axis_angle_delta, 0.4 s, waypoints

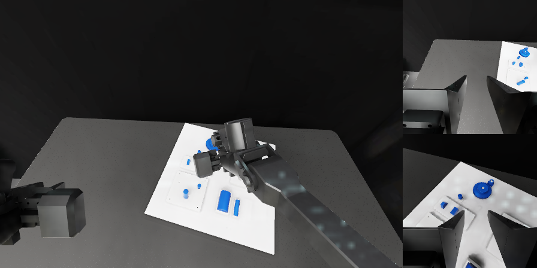R 527 -74 116, 65 18 -74, 28 -96 1, 35. L 356 257 270, 76 2 -65, 1 -100 -1, 32. Camera 234 16 581, 62 -6 -78, -2 -100 6

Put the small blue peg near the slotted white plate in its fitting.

right position: -10.0 -9.8 9.5; rotation: 0.10 -0.41 -0.91 9.8; gripper: 3.5
left position: 0.0 0.0 0.0; gripper: 3.2
